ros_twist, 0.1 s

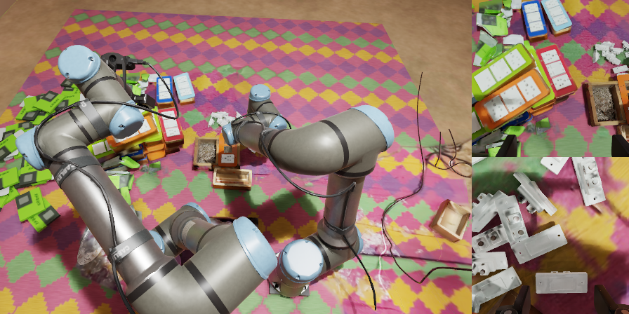R 539 -89 56, 0 0 -100, -70 -72 0, 63. L 379 294 430, 48 -1 -88, -1 -100 1, 88. Camera -198 -32 1062, 55 1 -84, 5 -100 2

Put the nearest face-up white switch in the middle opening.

right_twist: {linear: {x: -0.004, y: -0.002, z: -0.019}, angular: {x: 0.00, y: 0.00, z: 0.00}}
right_gripper: {position: 0.063}
left_twist: {linear: {x: 0.000, y: 0.000, z: 0.000}, angular: {x: 0.00, y: 0.00, z: 0.00}}
left_gripper: {position: 0.088}
